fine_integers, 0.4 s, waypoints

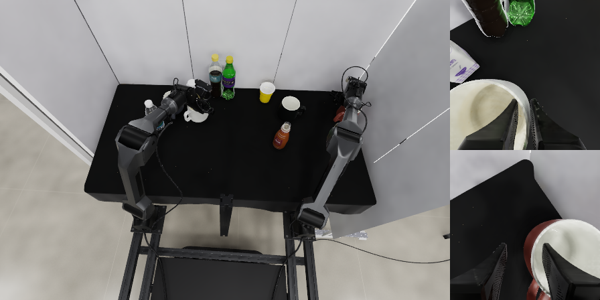R 539 -531 73, 39 -26 -88, -54 -84 1, 42. L 443 106 112, 39 -26 -88, -54 -84 0, 13. Camera -192 1 934, 47 1 -88, 5 -100 2
53895,-53090,7334,28021,-8230,6912,4170,44328,10620,11195,28006,-8238,6960,1348

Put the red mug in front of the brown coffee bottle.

53996,-53559,7199,27987,-8275,7141,0,44330,10625,11195,28024,-8245,6958,0
